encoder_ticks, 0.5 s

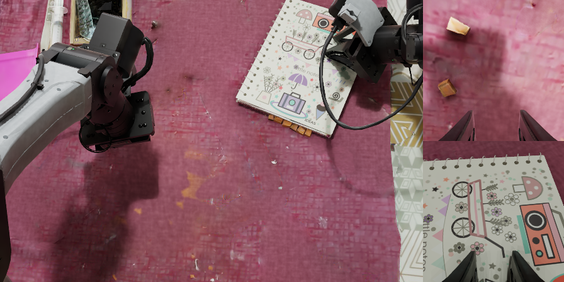R joints 5 124 79 -12 -38 -46, 487 -145 25, 38 64 -67, 87 -49 3, 29. L joints -17 104 69 -50 2 -27, 322 182 38, 7 -5 -100, 17 -98 6, 34. Camera 1 -2 840, 36 7 -93, 2 -100 -6
2099,3461,2950,1907,1621,1526,29,1856,3228,2833,1474,2068,1745,34

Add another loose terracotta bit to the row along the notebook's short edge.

2107,3474,2921,1906,1636,1519,29,1909,3195,2791,1485,2052,1554,35
